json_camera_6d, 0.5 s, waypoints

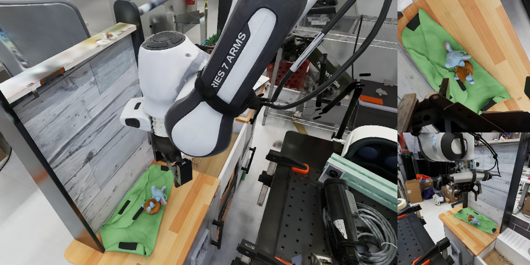R -73 99 636, -6 71 71, 58 60 -55, 91. Camera 679, 0 -74 -67
{"arm": {"position": [-0.073, 0.099, 0.636], "rotation": [0.812, -0.379, 0.443, 0.581, 0.599, -0.552], "gripper": 0.091}}

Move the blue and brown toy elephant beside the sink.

{"arm": {"position": [-0.123, 0.151, 0.678], "rotation": [0.703, -0.458, 0.543, 0.708, 0.520, -0.478], "gripper": 0.091}}
